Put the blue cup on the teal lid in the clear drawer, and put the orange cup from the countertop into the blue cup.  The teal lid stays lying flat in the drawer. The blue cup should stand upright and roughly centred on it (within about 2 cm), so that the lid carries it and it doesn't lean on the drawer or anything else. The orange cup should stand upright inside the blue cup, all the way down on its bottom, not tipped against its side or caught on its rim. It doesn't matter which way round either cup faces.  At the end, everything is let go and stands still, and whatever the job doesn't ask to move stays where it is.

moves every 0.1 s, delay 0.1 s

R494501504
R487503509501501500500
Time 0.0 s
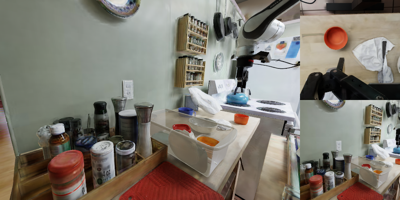C512 R629521420494599486426486434088e672413322

R475505517502502499492
R464507525502503499492
R460507528502504499494
R457509531501504499494
R457509532501504499494
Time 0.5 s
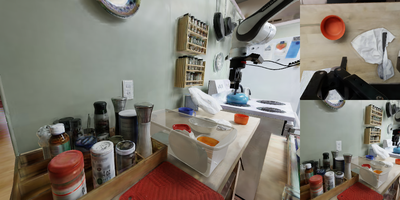C512 R621523425495599489425489435080e668411329

R457510533501504499494
R456510533501505499495
R456510534502505499495
R456509533502505499495
R456509533502505499494
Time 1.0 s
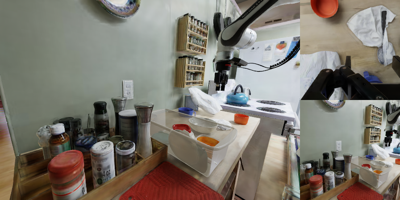C512 R608526434496600491423491437068e659409341

R455509533502505499494
R455510533502505499494
R455511533502505499494
R454512534501505499494
R455513533501505500494
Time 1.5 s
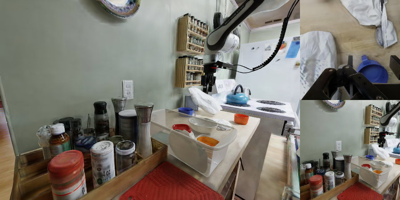C512 R592529445498600495420496440059e647410354

R455516533502505500494
R457519532502504500494
R459519530502504499494
R468515523501504500500
R472514520501504500494
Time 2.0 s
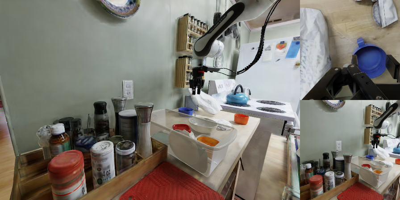C512 R578534454500600497418498442050e636414365

R477513518501504501494
R479512516501503501495
R480511514501503501500
R482510512501503501500
R484508510501503501500
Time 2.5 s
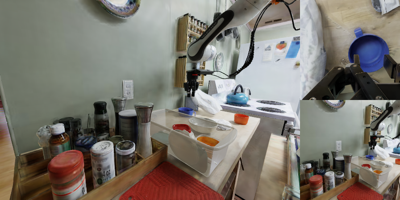C512 R572539459501600498417500444044e629418370

R485507509
R486506508
R487506508
R487506507
R489505506
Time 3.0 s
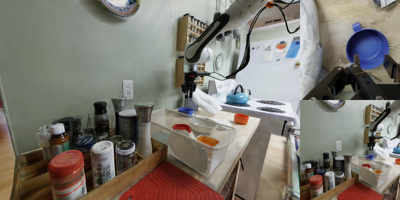C512 R569541461501600499417501444044e627420373

R491503504
R492502503
R493500502
R493500502
R493500502
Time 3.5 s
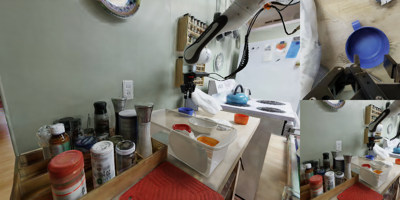C512 R568542462501600499417501445044e626421374

R494501501
R496501501
R498501501
hold
hold
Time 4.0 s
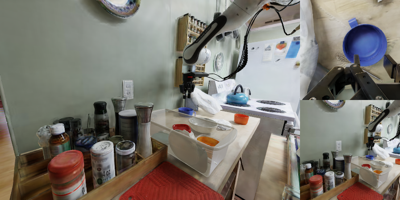C512 R567542463500600499416499446044e625421374

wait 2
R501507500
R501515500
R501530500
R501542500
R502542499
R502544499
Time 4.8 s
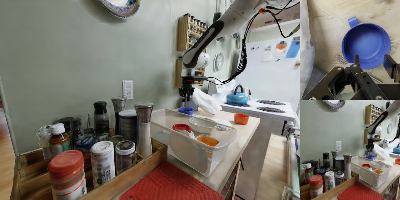C512 R566550463500600499415500447044e622424377

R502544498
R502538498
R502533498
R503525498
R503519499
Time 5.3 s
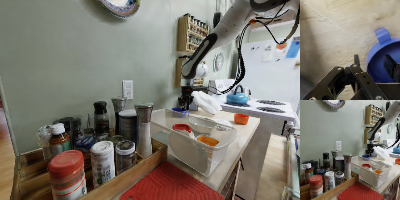C512 R566566463501600499415500447044e617430382

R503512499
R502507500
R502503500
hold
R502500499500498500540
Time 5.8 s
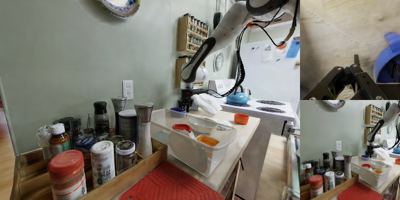C512 R566570463501600500415500448044e616432384

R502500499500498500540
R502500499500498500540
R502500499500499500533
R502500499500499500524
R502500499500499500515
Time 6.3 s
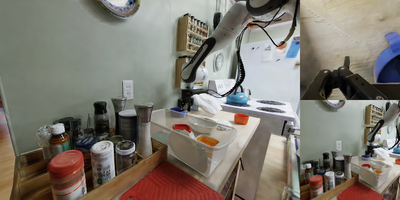C512 R566570463500600500415500447072e616432384

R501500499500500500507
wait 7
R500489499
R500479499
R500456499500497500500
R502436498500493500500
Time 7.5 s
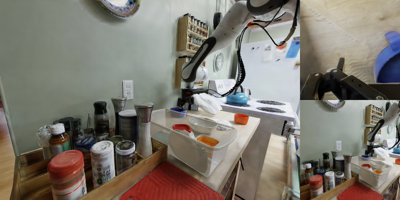C512 R566569463500600500416500446088e616432384

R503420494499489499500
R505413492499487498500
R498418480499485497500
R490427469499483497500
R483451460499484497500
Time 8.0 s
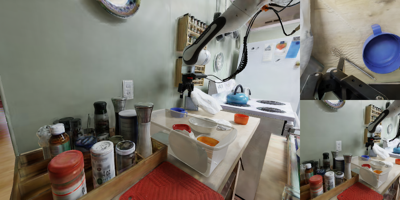C512 R563541462498600501423498436088e625421374

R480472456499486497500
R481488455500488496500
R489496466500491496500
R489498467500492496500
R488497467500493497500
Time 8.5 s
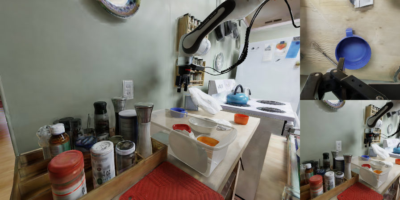C512 R553531447498600500434498425088e628416366

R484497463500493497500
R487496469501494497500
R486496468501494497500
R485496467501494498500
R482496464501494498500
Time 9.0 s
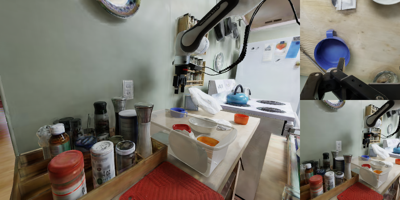C512 R546532435498600498442498419088e628416362

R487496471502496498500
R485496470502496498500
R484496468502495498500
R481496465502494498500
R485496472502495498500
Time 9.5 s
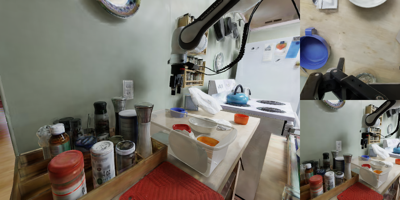C512 R538531422499600498449497414088e627415359

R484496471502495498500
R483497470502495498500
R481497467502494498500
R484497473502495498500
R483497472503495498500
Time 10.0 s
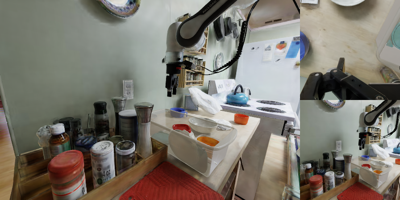C512 R529531408499600498457497410088e626415357

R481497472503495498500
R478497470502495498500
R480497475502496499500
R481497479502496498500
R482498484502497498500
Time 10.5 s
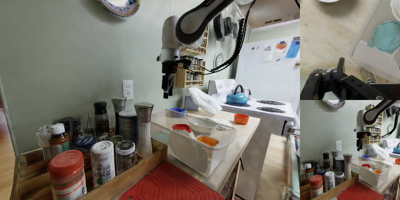C512 R523531396499600498463498407088e624415354

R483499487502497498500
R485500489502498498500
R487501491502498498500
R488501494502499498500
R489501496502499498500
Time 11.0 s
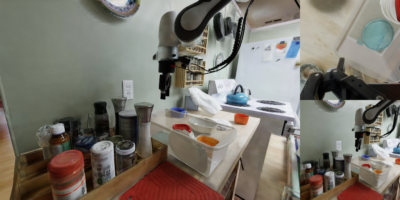C512 R518530388498600499469498405088e623415353

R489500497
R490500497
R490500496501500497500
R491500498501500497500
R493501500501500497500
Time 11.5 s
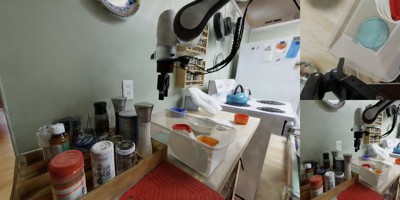C512 R516530385498600499471498404088e622416353

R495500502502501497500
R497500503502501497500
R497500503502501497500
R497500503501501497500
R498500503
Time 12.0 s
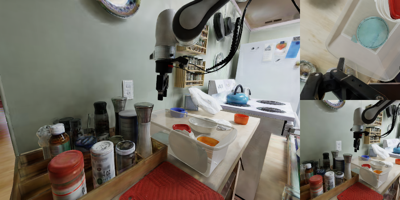C512 R515530385498600499471499404088e621416353

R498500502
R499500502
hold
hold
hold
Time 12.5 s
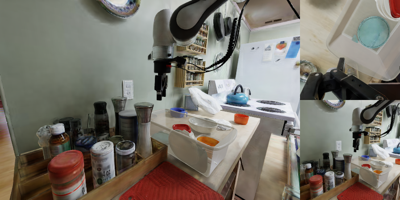C512 R514531386501600500470500405088e619417354

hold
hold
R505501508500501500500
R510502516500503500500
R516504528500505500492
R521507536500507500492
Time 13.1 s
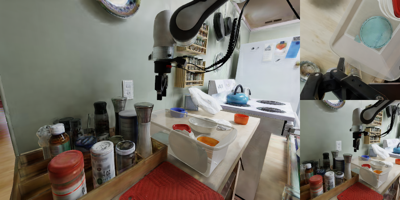C512 R515531388501600500468500405087e620417354

R524508541500508501493
R519507530500505501500
R518507529500505502495
R517508530500505502495
R519509536500506502495
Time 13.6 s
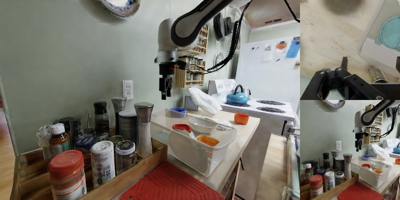C512 R522532402503600500459501409076e621417357

R515508530500504503500
R515509532500504503494
R516510533499504503494
R518510537499505503495
R514509530499504504500
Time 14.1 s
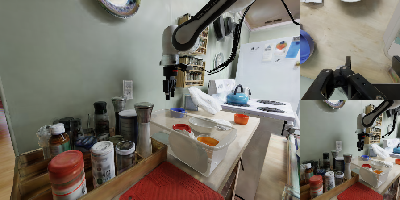C512 R529534415504600500451502413068e621417360

R513509531499504504494
R513509532499505504494
R515509536499506504495
R510508529499504504500
R509508532499505504494
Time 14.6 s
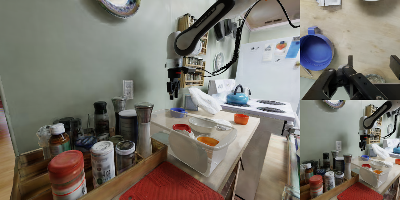C512 R537537428504600501444503417062e622418363

R509509534499505504494
R511510539499506504495
R507509531498505505500
R507513532498505505494
R508516533498506505494
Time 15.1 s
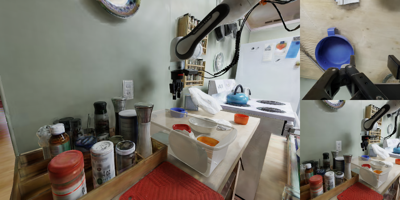C512 R544539441504600501437504423055e621420368

R509518536499506505495
R506516531499505504500
R504517527499504504494
R502516522499503504494
R500516520499503505500
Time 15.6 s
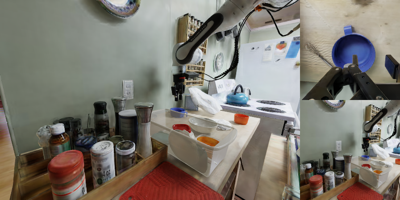C512 R550544451505600500431503428046e619423373

R500514518499502505500
R499512516499502505500
R498510513499501505500
R498509512500501505500
R498508511500501505500
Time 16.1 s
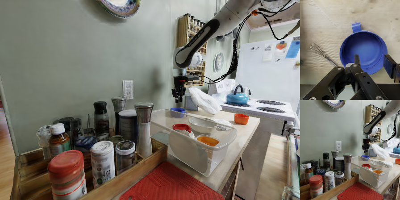C512 R552548457504600500428503431043e618426376

R498508510499501504500
R498508510499501504500
R497507508499501504500
R496505506499500505500
R496504504499500505500
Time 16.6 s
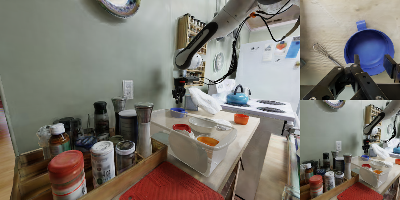C512 R553550459504600500427503432043e617427378

R495503503499500505500
R495502503500499505500
R495502503500499504500
R497502502500499503500
R498502500
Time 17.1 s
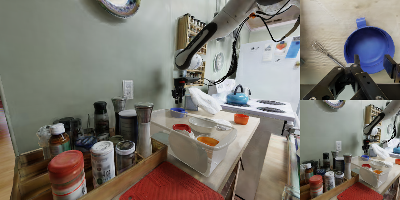C512 R552551460502600500426502432043e617427378

R499502499
R499501498
hold
hold
hold
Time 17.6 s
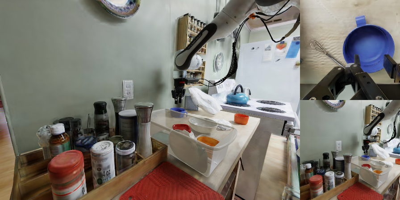C512 R551551460501600500427500432043e617428379

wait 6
R500507500
R499515500
R499526500
R498533501
R497534501
R497527502
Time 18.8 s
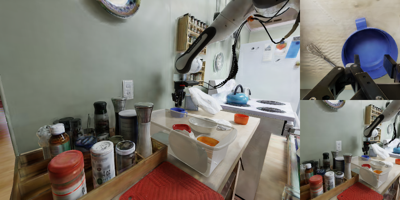C512 R552556460501600500427501432043e616429380

R496522502
R496517502
R496515502
R496513503
R497513503
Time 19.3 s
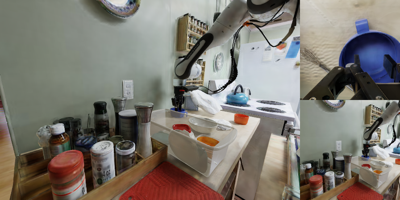C512 R552564459501600500427501432043e613432382

R496513503
R496513503
R496511503
R496510503
R496508503
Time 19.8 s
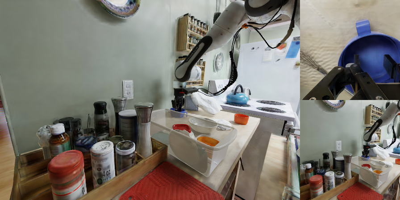C512 R552568459501600500427501432043e612434383

R496506503
R496504503
R495503503499500501540
R495503503499500501540
R496503503499500500540
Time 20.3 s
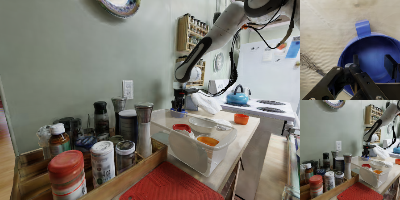C512 R552569459500600500427500432050e612435384

R497503503500500500533
R498502502500500500525
R499501501500500500516
R500500500500500500513
R500500499500500500513
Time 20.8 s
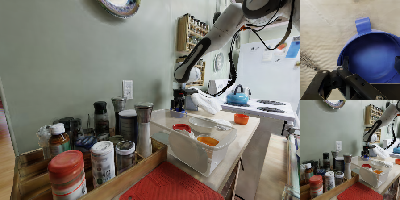C512 R551570460500600500426500432075e611436385

R501500499499500500513
R501500499499500500513
R501500499500500500513
R501500499500500499513
R501500499500500499513
R501500499500500499513
R501500499500500499513
R501500499500500499513
R501500499500500499513
R501491499500500499513
R501482499500500499513
R501460499500497499513
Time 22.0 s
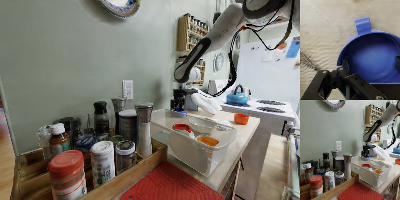C512 R551570460500600500426500432075e612435384

R501439499500494500513
R502422498501491500513
R503413497501489500513
R500415486501486499513
R496422475501485499513
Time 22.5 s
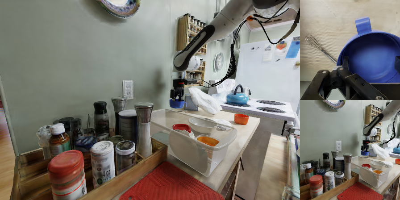C512 R549550461499600499432499426075e616428379

R491444465501486499513
R488463459502487499513
R488479456502488499513
R496490467502492498513
R497493467502493498513
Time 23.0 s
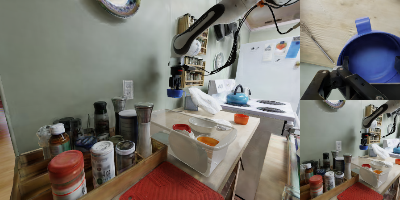C512 R541532448499600498445498417075e622421371

R496494466502493499513
R492494460502493499513
R495493469503494499513
R494493468503494500513
R492493466503495500513
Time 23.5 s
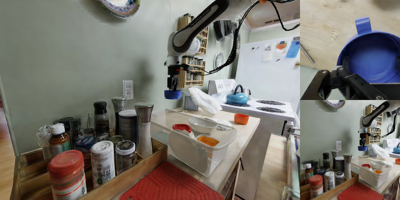C512 R536532435500600497453497412075e621419366

R490493462504494500513
R493493471504496500513
R492493469504496501513
R491493468504496501513
R488494464504495501513
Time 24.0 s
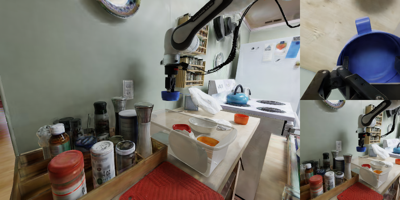C512 R530532422501600496461497408075e621418363

R491494473504497501513
R490494471504496501513
R489494470504496501513
R488494467504495502513
R491494473504496502513
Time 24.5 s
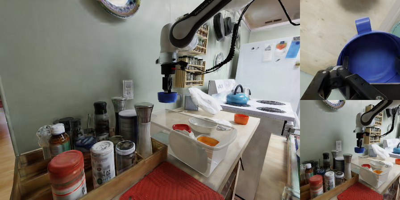C512 R524532409502600496468497405075e621418360

R493494477505497502513
R494494482505498502513
R495495484505498502513
R496495486504499502513
R497495489504499502513
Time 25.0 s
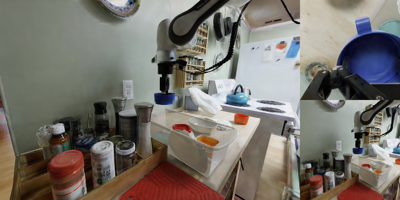C512 R519532399502600496474497403075e620418358

R498495492504500502513
R499495493504500502513
R499495494504500502513
R499495494504500502513
R498495494504500502513
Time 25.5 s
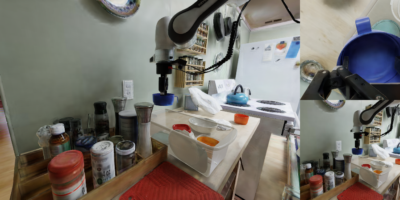C512 R517532395502600496476497403075e619418357

R499495497504501501513
R501495500504501501513
R501495502504501502513
R502495503504501502513
R502495503504502502513
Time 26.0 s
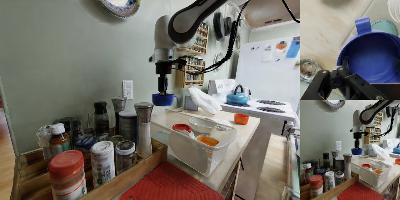C512 R517532393502600497478497403075e619418356

R502495503504502502513
R503496502503501501513
R503497500502501501513
R502498500501500501513
R501499500501500500513
